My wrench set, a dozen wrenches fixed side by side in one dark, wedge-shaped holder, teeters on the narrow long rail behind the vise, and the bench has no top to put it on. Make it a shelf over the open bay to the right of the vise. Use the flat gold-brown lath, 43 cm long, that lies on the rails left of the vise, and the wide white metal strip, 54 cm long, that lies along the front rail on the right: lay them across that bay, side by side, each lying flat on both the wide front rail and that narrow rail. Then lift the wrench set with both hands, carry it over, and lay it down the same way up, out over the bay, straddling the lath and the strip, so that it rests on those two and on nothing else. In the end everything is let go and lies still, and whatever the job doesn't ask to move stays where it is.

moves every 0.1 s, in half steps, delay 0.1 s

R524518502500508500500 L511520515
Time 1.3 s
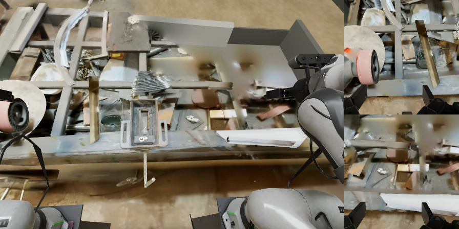C559 R605625349498588547600498508088e597579198 L378628336498589545600500504088e402578188

R546536505498518502500 L524542532500498500500
R570552509498526502500 L534560549500496500500
R585562512498532502500 L546572560498494500500
R593566513498534500500 L551576564498494498500
R573552512498526498500 L542558551498496496500
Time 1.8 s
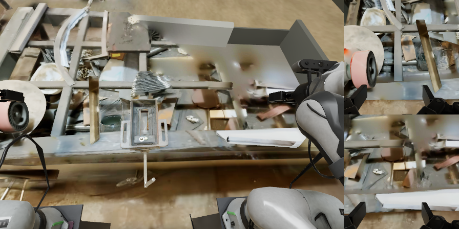C559 R612631349501589546600500497088e594577200 L381636341496589545600501505088e402574192

R573550512496526498500 L542558553498496496500
R575550512496528500500 L544558555498494496500
R585556514498532500500 L550564560500494496500
R573548512498526500500 L544554551498494496500
R575552512496526500500 L544558551498494496500
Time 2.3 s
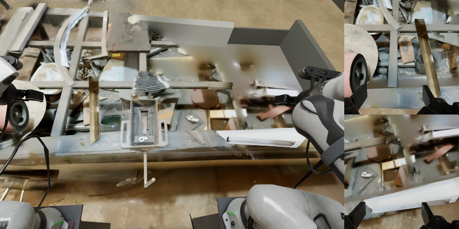C559 R624641351507589544598501481088e589571206 L387647349495589544600502508088e401565204

R577554512496528500500 L546560556498494496500
R585560512496532500500 L550564562500494496500
R573550510496526498500 L542554553498496496500
R575554510496526498500 L544556557498494494500
R577554512496528498500 L542556561498494496500
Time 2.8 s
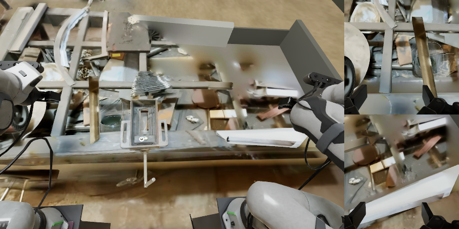C559 R636650352513590541594502466088e587564217 L393658357494590544599502510088e401557219

R585558512496530500500 L545562570500492496500
R573550510496526500500 L536552561498494496500
R575550512496526500500 L535556563498494498500
R581550514496528500500 L535558567498494498500
R591554517496530500500 L539562573500494500500
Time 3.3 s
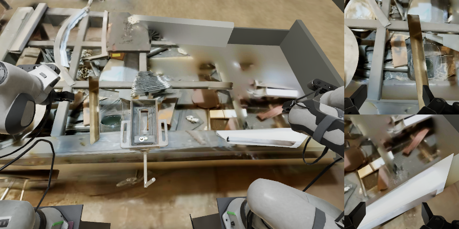C559 R647660352518591537587503452088e588557230 L400669364494590543599500513088e403553237

R579544518496524498500 L533552563
R581548520494526498500 L535556565500494498500
R583550520494528500500 L537560567500494496500
R589556523494530500500 L543564573500492496500
R575546520496524500500 L539552563500494494500
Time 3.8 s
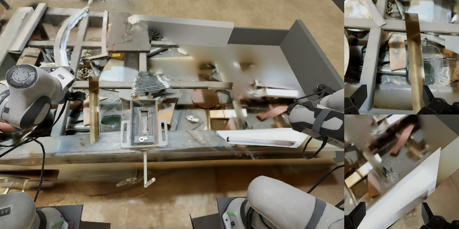C559 R659669353523592533578503438088e592553245 L405679372491590542599503516088e403552255

R579550522496524500500 L541552567501494492500
R581554522496526500500 L543552569501494490500
R589558523496530500500 L545558574501494492500
R575548522496524500500 L537550563498494494500
R576552524496524500500 L530544556498494496500
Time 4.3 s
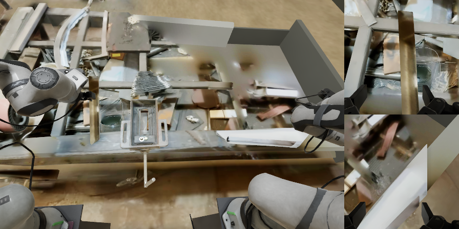C559 R671678354526593527567502426088e600551261 L411689380491590542598501518088e395555273

R580554524498526500500 L524538550500494498500
R588558525498530500500 L523534546
R577550522498524500500 L519524538
R574550524498524500500 L514514531
R570548523498522500500 L506506525
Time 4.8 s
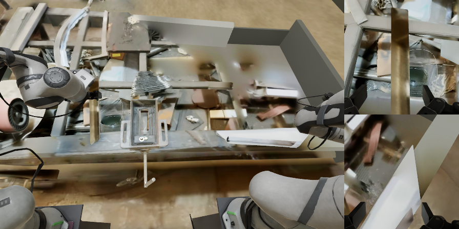C559 R683687356529594520555501416088e610554273 L415696386492591541598500519088e389559284

R571544521500522500500 L500500520
R567540517500518498500 L499496516
R561534515500516498500 L501496514
R545522513500510498500 L503496512
R539516513500510498500 L503498508
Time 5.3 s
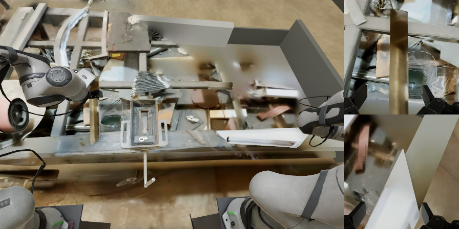C559 R691695357530594516545501411088e617557282 L415697388492591541598500520088e388560285

R533512515500508498500 L502500504
R533512513500508498500
R533512511498508498500
R531514508498508498500
R531514508498508498500
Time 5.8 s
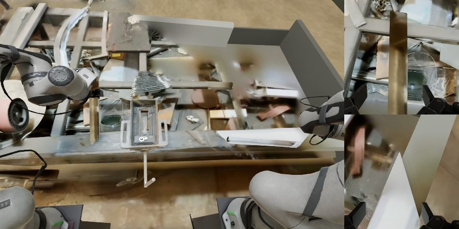C559 R695697358530594515541501409088e620559285 L415696389491591541598500521088e388561286

R527512508498506498500
R523508508
R519504507
R516500507
R514498507
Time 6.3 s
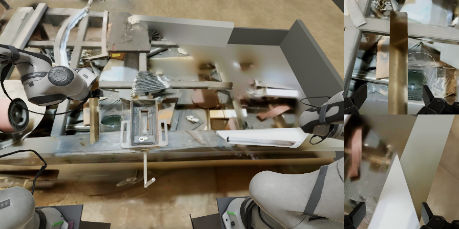C559 R697699358530594514538501408088e622561287 L415697389491591541598500521088e388561286

R514498505
R512498505
R508500503
hold
hold
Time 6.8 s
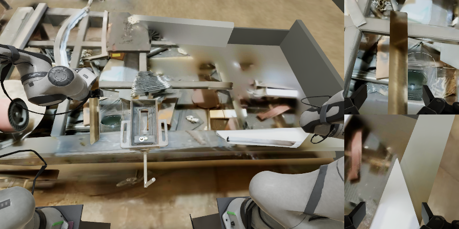C559 R699699359532594514538501407088e623561288 L415697389491591541598500521088e388561286

hold
hold
hold
hold
R510520505 L500500500500510500500
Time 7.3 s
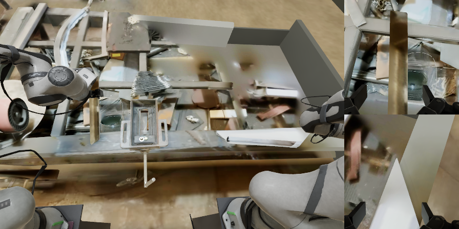C559 R699699359532594513538500407088e623562289 L415697389491591541598500521088e388561286

R521542514 L500502500500520500500
R531566520 L502504502500536500500
R538584529 L500508502498546500500
R532586528 L498514502498552500500
R526584526 L498518498496556498500
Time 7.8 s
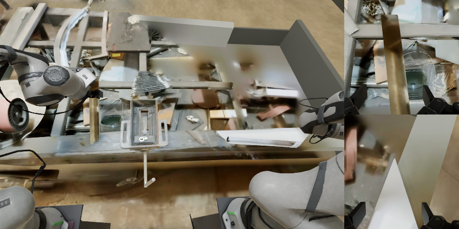C559 R702706360531594511537498407088e627565293 L415696390496590543600503504088e386561286

R516574521 L502518496496556498500
R511564517 L506518496496556498500
R509540515506498498500 L508516497496556498500
R507522513506500498500 L510516497496558498500
R507506511506500498500 L512514497496558496500
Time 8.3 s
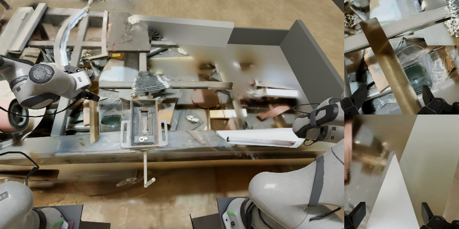C559 R704719362531595510537498407088e632573302 L414698391508591541595505469088e378564288

R505498510506500498500 L510516497496558496500
R503496508506498498500 L508518495496556496500
R501498508506498498500 L508518497496556498500
R502500504 L510516501496556498500
L512514507496558498500
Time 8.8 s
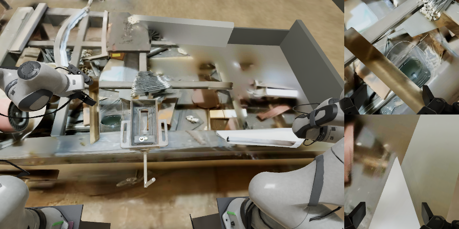C559 R705719363531594512537499407088e632574302 L414700390521591535578506437088e362570288

L513512509496558496495
R496502498 L513512509494558496495
R496500498 L514512507494558494500
R496500498 L516510507494558494500
R498498498 L516510505494558494500
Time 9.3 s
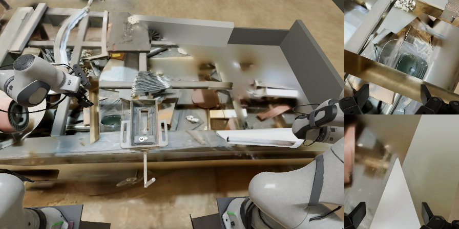C559 R705719363532594513538500407088e633574303 L414702391529593525551507414083e348581288

R498498498 L516510505494558496500
R498498498 L514508503494558496500
R498498498 L514508503494558496500
L512506501494558496500
L512508501494558498500
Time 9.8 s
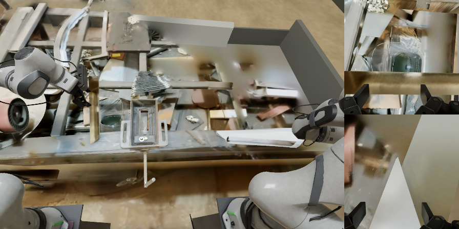C559 R705719363531594513538500407088e633574303 L414703391534593512518506402083e340591290

L512508501494560498500
L516508503494560498500
L516508503494560498500
L516508503494560498500
L514508503492560497500
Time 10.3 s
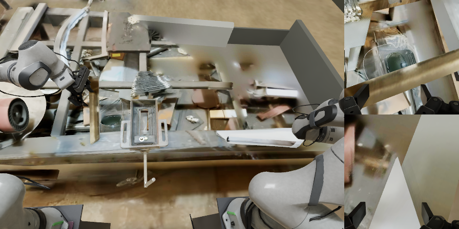C559 R705719363531594513538500407088e633574303 L414705392535594499482506402083e338599294

L514506503492560499500
L514506503492560499500
L514504503494560500500
L512504503494560500495
L510506503492560499495
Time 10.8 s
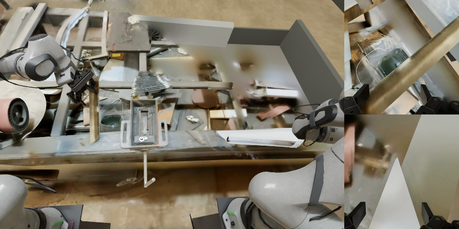C559 R705719363531594513538500407088e633574303 L414706392530594487448504414083e341603301

L506508502492560499500
L506508502492560499500
L504510502492560499500
L502512502494560502500
L500514504494560502500
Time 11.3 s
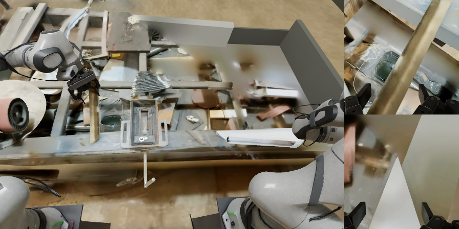C559 R705719363531594513538501408088e633574302 L415707393523594476422503438078e346606307

L498514504494560504500
L496516506496558504500
L496516506496556506500
L494526506496544504500
L494534504496532504500
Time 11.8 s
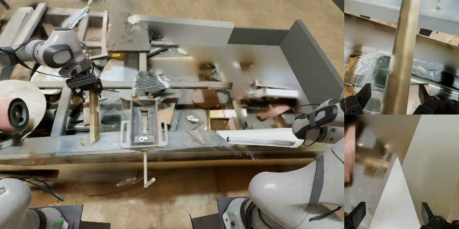C559 R705719363531594513538501408088e633574302 L415709393512594470406502467078e352608313

L494538502496522504500
L494532500496514504500
L494528500496510502500
L496524502496508502500
L496524502496506502500
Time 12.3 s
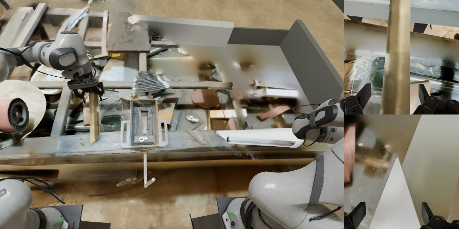C559 R705719363531594513538501408088e633574302 L415714393509594468403501476078e354610315

L498526504496506502500
L500528504498506502500
L500526504498506502500
L502520504498506502500
L502514506
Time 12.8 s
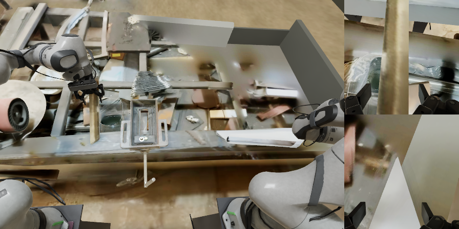C559 R705719363531594513538501408088e633574302 L414717393508594467403500477078e355612316

L501510508
L499508508
L500506506
L500508504
L500506504
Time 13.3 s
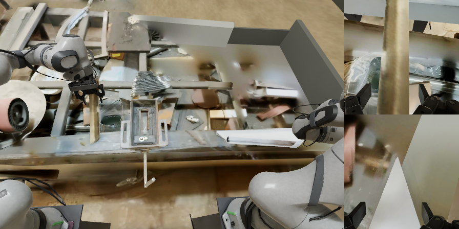C559 R705719363531594513538501408088e633574302 L414718393508594467403501478078e355612317

L502504502
hold
hold
L496496496
L496496496
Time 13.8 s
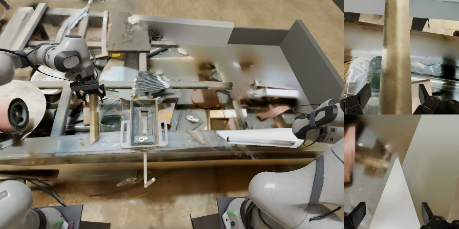C559 R705719363531594513538501408088e633574302 L415719394507594467402500479078e357613318

L496496494
L498496494
L498496494
L498496494
L498496494
L498496496
L498496496
L500496498
hold
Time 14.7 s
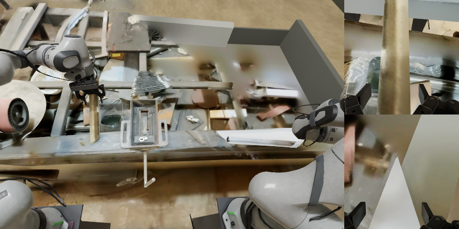C559 R705719363531594513538500407088e633574302 L414719394507594466402500479078e357613317

hold
hold
hold
hold
hold
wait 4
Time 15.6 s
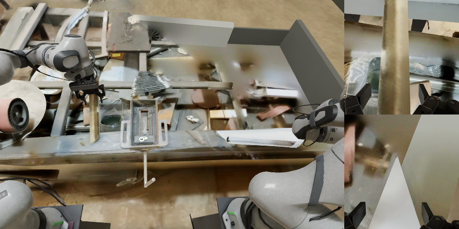C559 R705719363531594513538500407088e633574302 L414718394507594466402500479078e357612317

hold
R500500500500500500460 L500500500502500500460
R500500500500500500460 L500502500502500500460
R500500500500500500460 L500502500502500500460
R500500500500500500460 L500502502502498500460
R498502502500500500460 L498502502502498500460
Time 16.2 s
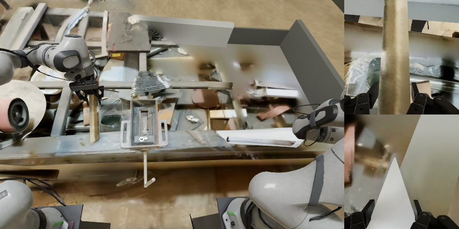C559 R705719363531594513538500407064e633574302 L414718393507594466402500480052e357612317

R498502502500500500460 L498502504502498500460
R498502502500500500460 L500502504502498500460
R498502502500500500460 L500502504502498500460
hold
hold
hold
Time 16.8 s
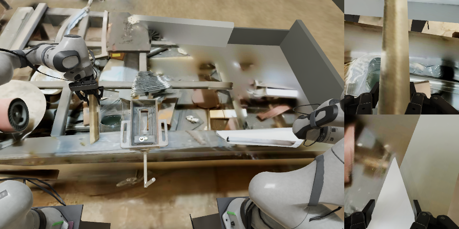C559 R705719363531594513538500407064e633574302 L414718393507594466402500479049e357612317

hold
R498488502 L502482502
R498472502 L500462502
R498460502 L500442500500498500490
R500446502 L502424496498494500490
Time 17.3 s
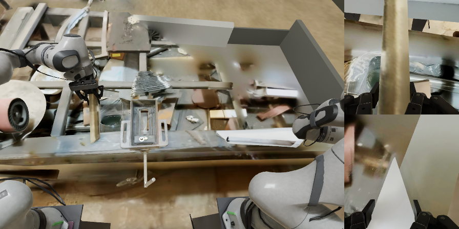C559 R705719363531594513538500407064e633574302 L414717394507594467402500479049e356611317

R502446500 L503414488496484500490
R508448499 L503410482496474500490
R510456495 L502410476494468500490
R511462493 L500416474494466500490
R511464493 L500434478494474500490
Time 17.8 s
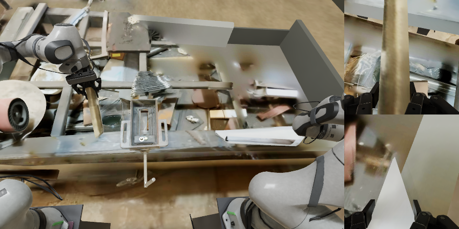C559 R703717364530595512538499407063e631572301 L415704395512595470406501465049e355604313

R511464493 L501444480496478500490
R509466493 L507452484496480500490
R506474494 L509456487498482498490
R502484496 L509458489498484498490
R498496498 L507462490498488498490
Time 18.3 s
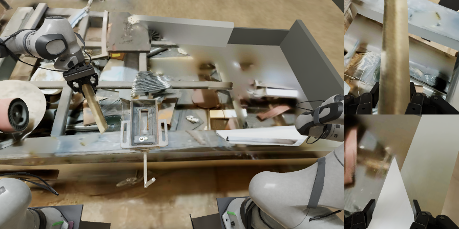C559 R705712363531594513537500407063e631570298 L415696393515594470412499452049e354598309

R498504500 L507464492498488498490
R498510502 L507466492498490498490
R498510502 L509466493498490498490
R498510502 L507466492498490496490
R500508502 L506470494498494496490
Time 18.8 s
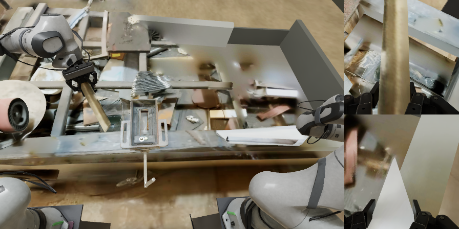C559 R705711363531594513537500407063e630569298 L415692392517594472416499446049e353595307

R500508504 L504476496
R502506504 L504480496
R502506504 L506482496
R504504504 L508482497
R504502504 L508482497
